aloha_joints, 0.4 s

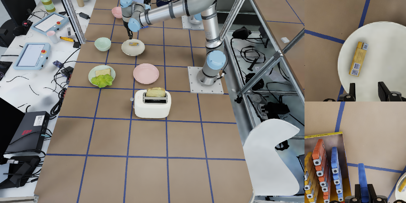R joints 86 -91 125 -139 -75 -197, 497 -207 165, 26 24 -93, -28 95 16, 12. L joints -103 -118 -89 -61 81 149, 605 50 121, 0 -17 -99, -31 94 -16, 36. Camera 456 1138 999, -4 -49 -87, -100 -1 5
[-1.799, -2.058, -1.553, -1.058, 1.413, 2.598, 0.41, 1.500, -1.593, 2.185, -2.430, -1.310, -3.440, 0.14]

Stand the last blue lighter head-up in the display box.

[-1.814, -2.082, -1.513, -1.090, 1.489, 2.750, 0.42, 1.504, -1.617, 2.191, -2.401, -1.380, -3.496, 0.00]
